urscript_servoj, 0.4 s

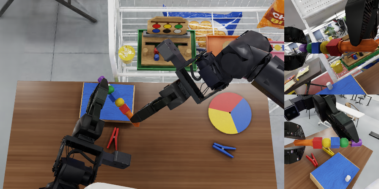R joints -72 -39 77 -86 -103 70 20, 365 3 185, -29 74 -61, 53 -41 -75, 16. L joints -32 50 -91 -127 -94 65 -40, 457 93 209, 95 -21 -25, -12 48 -87, 20. Camera 148 -12 1070, 31 0 -95, -2 -100 0
servoj([-1.2578, -0.6818, 1.3445, -1.4993, -1.8041, 1.2178, 0.3465]) # right
rq_move(212) # right
servoj([-0.5650, 0.8650, -1.5810, -2.2091, -1.6444, 1.1284, -0.6928]) # left
rq_move(202) # left

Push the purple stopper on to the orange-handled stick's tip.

rq_move(255) # right
servoj([-0.5599, 0.8581, -1.5843, -2.2059, -1.6581, 1.1326, -0.7013]) # left
rq_move(255) # left
